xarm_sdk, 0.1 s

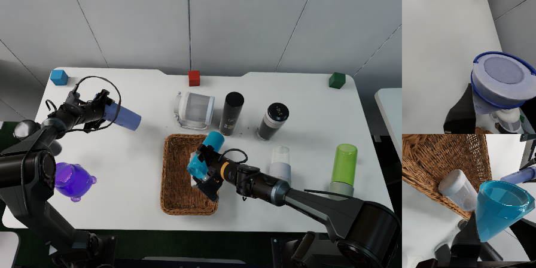R 269 -31 168, 50 43 -75, 43 63 65, 63. L 466 339 123, 58 -14 -80, 66 -50 56, 75. Camera 5 1 923, 42 -2 -91, 1 -100 2
right.set_servo_cartesian([268.5, -31.0, 168.3, 139.4, 7.6, 139.0])
right.set_gripper_position(548)
left.set_servo_cartesian([466.3, 338.8, 122.5, 144.9, -11.6, 60.9])
left.set_gripper_position(647)

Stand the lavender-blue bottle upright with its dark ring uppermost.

right.set_servo_cartesian([279.2, -49.8, 174.9, 134.2, -2.3, 132.2])
right.set_gripper_position(195)
left.set_servo_cartesian([463.8, 345.5, 147.7, 143.0, -20.8, 61.5])
left.set_gripper_position(292)
